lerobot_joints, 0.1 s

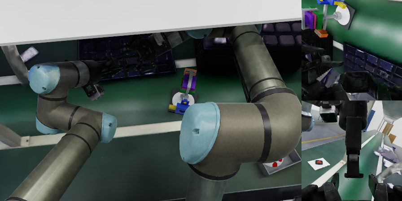R joints 83 -62 79 -60 -30 19, 584 42 284, -25 91 -34, 86 37 35, 56. L joints 66 -88 121 -167 -105 -44, 569 83 274, 50 -50 -71, -8 78 -62, 48. Camera 72 2 1024, 43 -5 -90, -11 -99 0
{"right_j1.pos": 83.2, "right_j2.pos": -62.2, "right_j3.pos": 78.6, "right_j4.pos": -60.3, "right_j5.pos": -29.8, "right_j6.pos": 18.7, "right_grip.pos": 64, "left_j1.pos": 66.2, "left_j2.pos": -88.1, "left_j3.pos": 120.9, "left_j4.pos": -166.6, "left_j5.pos": -105.5, "left_j6.pos": -44.0, "left_grip.pos": 54}

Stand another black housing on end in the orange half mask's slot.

{"right_j1.pos": 83.7, "right_j2.pos": -62.4, "right_j3.pos": 79.1, "right_j4.pos": -61.3, "right_j5.pos": -29.4, "right_j6.pos": 19.4, "right_grip.pos": 64, "left_j1.pos": 66.2, "left_j2.pos": -88.1, "left_j3.pos": 120.9, "left_j4.pos": -166.6, "left_j5.pos": -105.5, "left_j6.pos": -44.0, "left_grip.pos": 43}
